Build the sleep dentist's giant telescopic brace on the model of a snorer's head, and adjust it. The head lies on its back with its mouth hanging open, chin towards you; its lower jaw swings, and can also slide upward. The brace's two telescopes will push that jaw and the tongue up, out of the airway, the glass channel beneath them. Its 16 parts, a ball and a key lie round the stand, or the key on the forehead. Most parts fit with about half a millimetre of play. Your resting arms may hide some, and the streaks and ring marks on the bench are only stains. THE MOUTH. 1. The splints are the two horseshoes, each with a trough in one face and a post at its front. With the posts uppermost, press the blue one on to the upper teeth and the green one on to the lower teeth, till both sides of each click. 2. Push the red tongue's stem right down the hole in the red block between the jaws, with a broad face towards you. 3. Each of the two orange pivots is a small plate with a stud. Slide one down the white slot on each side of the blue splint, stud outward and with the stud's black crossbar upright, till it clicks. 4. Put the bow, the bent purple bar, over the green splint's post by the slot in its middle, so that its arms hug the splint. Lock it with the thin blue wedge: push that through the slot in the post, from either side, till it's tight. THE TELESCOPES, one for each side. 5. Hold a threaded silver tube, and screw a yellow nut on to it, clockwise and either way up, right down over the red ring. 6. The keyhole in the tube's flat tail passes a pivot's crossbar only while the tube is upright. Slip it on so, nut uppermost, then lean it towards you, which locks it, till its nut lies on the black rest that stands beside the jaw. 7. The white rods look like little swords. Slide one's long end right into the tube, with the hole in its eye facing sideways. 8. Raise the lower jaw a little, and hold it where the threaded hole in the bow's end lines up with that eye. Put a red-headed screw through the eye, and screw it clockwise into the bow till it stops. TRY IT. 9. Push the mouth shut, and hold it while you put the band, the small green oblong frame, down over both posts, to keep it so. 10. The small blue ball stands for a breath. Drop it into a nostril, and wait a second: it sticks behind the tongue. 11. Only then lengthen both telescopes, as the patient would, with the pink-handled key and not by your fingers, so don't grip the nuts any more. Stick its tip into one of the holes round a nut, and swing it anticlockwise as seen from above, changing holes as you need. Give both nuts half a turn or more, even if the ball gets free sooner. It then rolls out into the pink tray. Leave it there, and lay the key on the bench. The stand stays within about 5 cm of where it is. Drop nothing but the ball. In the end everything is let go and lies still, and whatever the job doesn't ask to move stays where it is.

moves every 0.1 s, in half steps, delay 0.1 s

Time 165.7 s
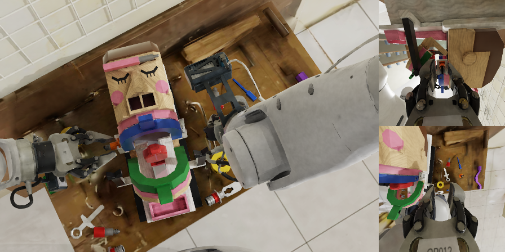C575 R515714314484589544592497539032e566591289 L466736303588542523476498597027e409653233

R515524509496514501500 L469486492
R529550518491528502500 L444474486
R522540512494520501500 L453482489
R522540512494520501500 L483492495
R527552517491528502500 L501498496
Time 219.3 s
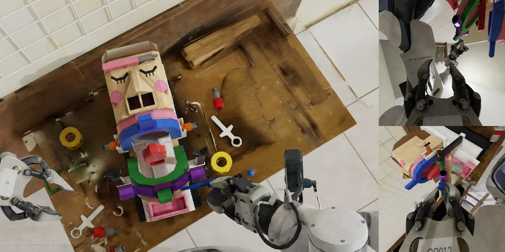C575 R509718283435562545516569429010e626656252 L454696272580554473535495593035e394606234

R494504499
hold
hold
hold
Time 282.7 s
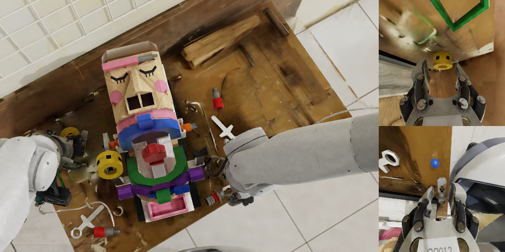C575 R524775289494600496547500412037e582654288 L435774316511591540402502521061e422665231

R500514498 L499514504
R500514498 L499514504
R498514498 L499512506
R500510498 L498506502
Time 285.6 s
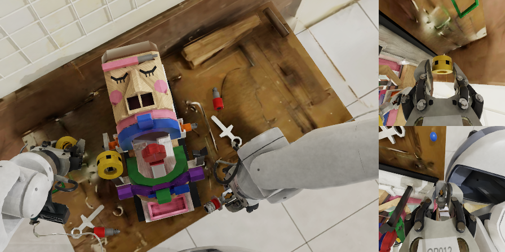C575 R520752282481598494553505415022e597644287 L441751305516587546403505523050e402658214

R468396484495492526490 L537400456512500488490
R467396490495492528490 L535400456513502486490
R465396504495494528490e552480473 L530398459513502486490
R464396510493496527490e544488473 L528398460512500488490
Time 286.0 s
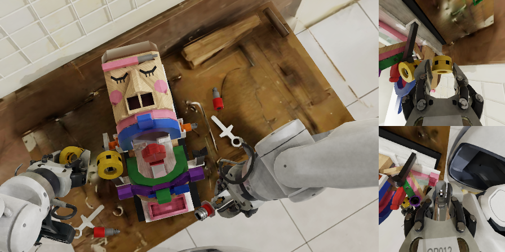C575 R514732278463592488556512418022e607637284 L448731296523581553404512524050e394652201

R455400522493502527490 L527396462514502488490e476462443
R454404528495504528490 L527396462515502486490e480460443
R448410537495508526490 L526394468513502484490
R446416541495510526490 L525394472513504486490
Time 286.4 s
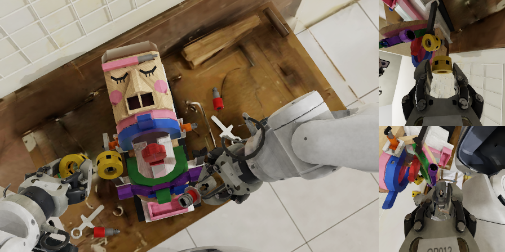C575 R505713282446583485551518416022e613634281 L454711289531573560405519526050e388643191

R438424550495514526490 L528392479515504484490
R431430552496518524490 L534392482515504484490
R434446547498518520490e480518511 L538412493511504486490e498488477
R440458538499516518490e480524509 L540428501510504488490e506514487
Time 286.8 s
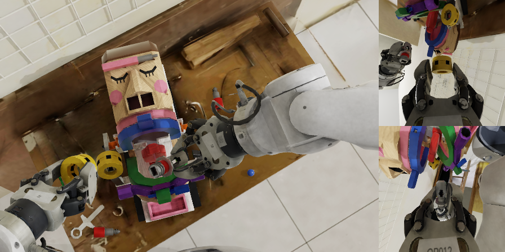C575 R493699291431572488539522410022e611633282 L460690285541563566409527531050e385634185

R448470527497516516490 L540442505509504485490
R466480518498510510490 L526462503506502491490
R487492506 L525474509503502494490
R497498504 L530480512503502494490e518548503
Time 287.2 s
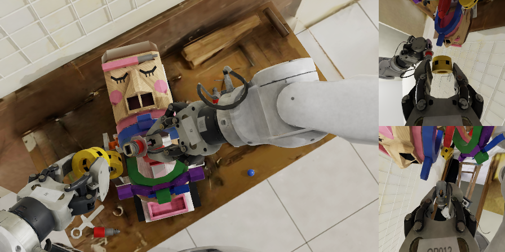C575 R484694296425566494529524407022e608636283 L467681286547557567411532534050e386637184

L530480512503502492490e522554502
L523484508501500492490
L517486507
L513490506502500498490
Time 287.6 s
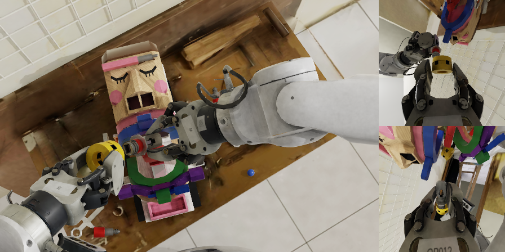C575 R484694296425565494528524407022e608636284 L472678288550554568413535536050e389644185

L515492505503502496490e516530499
L514492503e519532495
L511492504
L509492506501500496490
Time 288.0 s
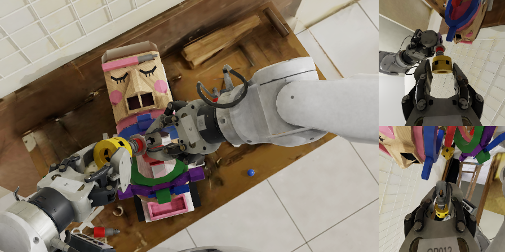C575 R484693296425565494528524407022e608636284 L475676288551553568414536537050e392649186

L508492503
L504498501e509514496
Le509512496
hold
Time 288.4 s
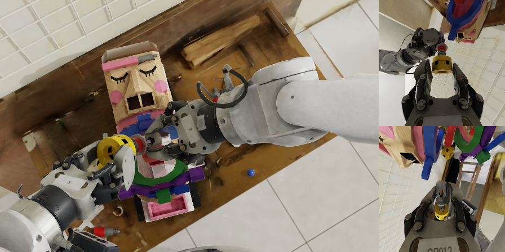C575 R484693296425565494528524407022e608636284 L476676289552552568415537537050e393651186

hold
hold
L503504505
L507510507498500502490
L508508503
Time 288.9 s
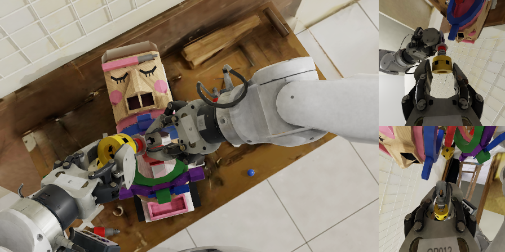C575 R484693296425565494528524407022e608636284 L477676289552552568415537537050e394653186

L506508503
L506510503
L507510505e514520503
L507510505e516522503
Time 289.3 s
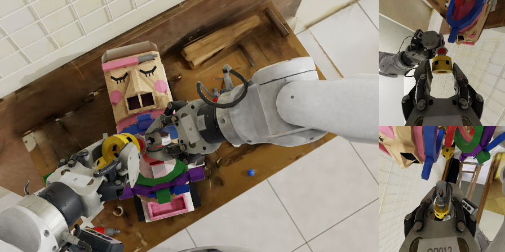C575 R484693296425565494528524407022e608636284 L478678290551553567414536537050e395654188

L508512503
L508510503
L506506501
hold
